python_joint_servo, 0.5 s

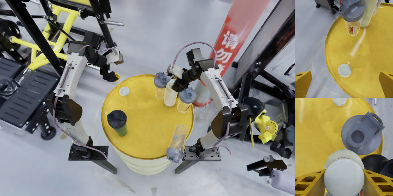R joints 13 90 87 -67 -27 -53, 317 -158 230, 20 51 -84, 94 -33 2, 44. L joints -11 104 114 -79 37 67, 364 138 293, 18 -64 -74, -98 -13 -13, 93. Camera -199 -17 986, 49 0 -87, 0 -100 0
right.servo_j([0.231, 1.564, 1.520, -1.173, -0.464, -0.920])
right.gripper.move(0.044)
left.servo_j([-0.192, 1.808, 1.988, -1.372, 0.647, 1.167])
left.gripper.move(0.093)

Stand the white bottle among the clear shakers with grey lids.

right.servo_j([0.222, 1.565, 1.483, -1.176, -0.503, -0.939])
right.gripper.move(0.039)
left.gripper.move(0.094)
